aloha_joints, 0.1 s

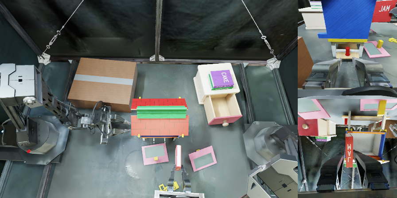R joints 38 42 -12 -51 113 -48, -103 -81 126, 95 -5 -31, 3 100 -7, 15. L joints 19 22 71 16 -76 0, 58 115 44, 3 -96 -29, -100 -4 2, 21. Camera -154 8 792, 42 3 -91, 3 -100 -1
[0.330, 0.388, 1.231, 0.287, -1.322, 0.008, 0.36, 0.658, 0.726, -0.209, -0.885, 1.973, -0.837, 0.26]

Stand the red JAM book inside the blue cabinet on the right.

[0.330, 0.388, 1.231, 0.287, -1.322, 0.008, 0.38, 0.660, 0.767, -0.227, -0.989, 1.931, -0.824, 0.00]
